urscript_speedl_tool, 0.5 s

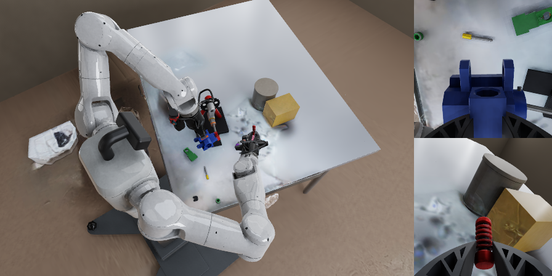R 219 1082 650, 25 30 92, 88 -46 -9, 15. L -19 950 570, 28 96 -8, -36 18 91, 25. Camera 1199, 0 86 51, 100 0 0

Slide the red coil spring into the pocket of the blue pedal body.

speedl(in_tool([0.050, -0.025, -0.009, 0.04, 0.14, -0.27]), a=5) # right
rq_move(255) # right
speedl(in_tool([0.005, -0.009, 0.014, -0.04, 0.16, -0.28]), a=5) # left
rq_move(255) # left
